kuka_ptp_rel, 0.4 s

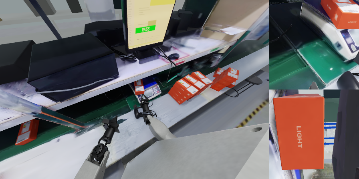R joints 26 -4 10 109 86 -30 -9, 470 -226 156, 94 -33 0, 0 -1 100, 80. L joints -19 45 -28 -129 37 12 -5, 391 60 219, 72 -65 -27, -62 -76 17, 0. Torso joints -217. Base. Head -29 54. Camera 181 23 791, 52 -29 -81, -49 -87 0

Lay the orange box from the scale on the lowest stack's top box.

R: PTP_REL {A1 -3.68, A2 -1.77, A3 -1.45, A4 -4.39, A5 -2.35, A6 1.77, A7 -0.46}
R: GRIP(81.2)
